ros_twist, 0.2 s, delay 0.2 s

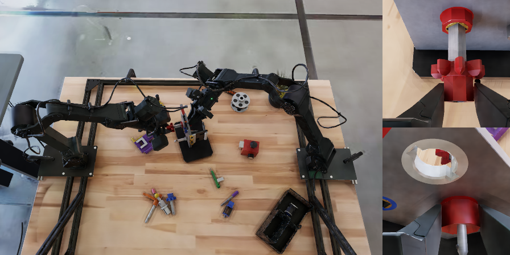R 145 28 87, -64 63 -44, 69 23 -68, 26. L 115 112 87, 18 -59 -79, -96 -30 1, 20. Camera -300 14 1030, 41 1 -91, 1 -100 0

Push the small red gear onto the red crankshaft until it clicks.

right_twist: {linear: {x: 0.000, y: 0.000, z: 0.000}, angular: {x: 0.00, y: 0.00, z: 0.00}}
right_gripper: {position: 0.000}
left_twist: {linear: {x: 0.007, y: -0.017, z: 0.001}, angular: {x: 0.00, y: 0.00, z: 0.00}}
left_gripper: {position: 0.000}
